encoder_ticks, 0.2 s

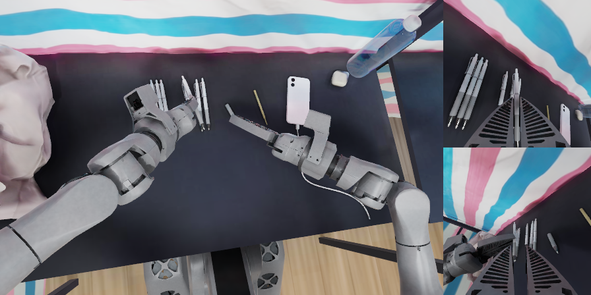R joints -64 -25 -2 -98 89 -55 -7, 452 -40 98, 58 74 -34, 16 -52 -84, 26. L joints -20 52 118 -102 -152 -3 21, 517 69 71, 57 -42 -71, 19 -77 61, 9. Base. Camera 259 126 779, 18 -17 -97, -13 -98 14
1315,1759,2022,931,3063,1421,1974,26,1821,2639,3390,885,323,2010,2291,9,0,0,2048

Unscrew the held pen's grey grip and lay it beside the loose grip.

1315,1774,2022,986,3076,1423,2030,28,1849,2680,3382,850,315,1972,2230,0,0,0,2048
